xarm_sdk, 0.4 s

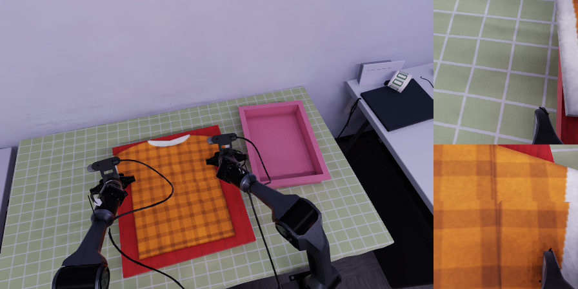R 495 -142 95, 62 -16 -77, -14 -99 10, 29. L 491 276 97, 61 17 -77, 16 -98 -9, 29. Camera 10 16 1015, 50 -13 -86, -24 -97 0
right.set_servo_cartesian([494.9, -141.6, 94.7, 172.9, -39.0, -3.7])
right.set_gripper_position(250)
left.set_servo_cartesian([491.1, 276.2, 96.5, -173.5, -38.8, 5.0])
left.set_gripper_position(243)

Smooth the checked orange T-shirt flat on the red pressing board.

right.set_servo_cartesian([503.0, -139.4, 121.5, 173.4, -42.8, -2.6])
right.set_gripper_position(256)
left.set_servo_cartesian([499.0, 276.6, 120.9, -174.2, -42.5, 4.3])
left.set_gripper_position(253)
